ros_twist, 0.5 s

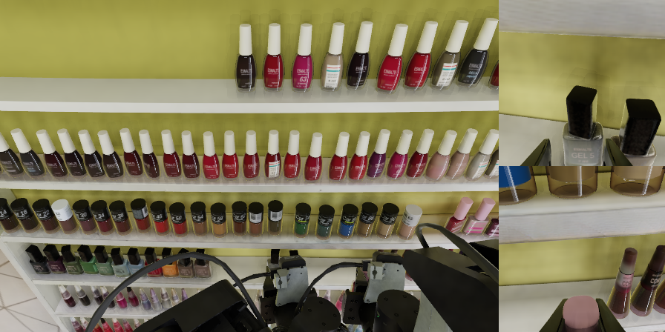R 431 -216 -54, 96 -6 -26, -6 -100 0, 17. L 455 -56 -87, 97 19 -15, 19 -98 0, 34. Camera 66 -16 503, 77 3 -63, 2 -100 -1

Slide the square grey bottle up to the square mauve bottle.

right_twist: {linear: {x: 0.068, y: -0.003, z: -0.005}, angular: {x: -0.02, y: -0.08, z: 0.01}}
right_gripper: {position: 0.004}
left_twist: {linear: {x: 0.050, y: 0.007, z: 0.003}, angular: {x: -0.03, y: 0.06, z: -0.02}}
left_gripper: {position: 0.036}
